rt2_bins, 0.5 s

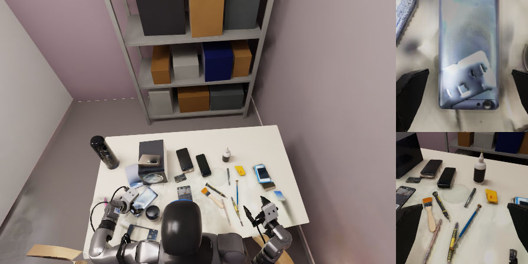R 169 -268 200, 88 40 -27, 41 -91 -3, 82. L 252 264 42, 35 -35 -87, -69 -72 2, 80. Camera -107 -44 1135, 57 -1 -82, -6 -100 -3

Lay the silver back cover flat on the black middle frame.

0 128 128 128 128 128 128 0 128 128 112 128 128 128 0
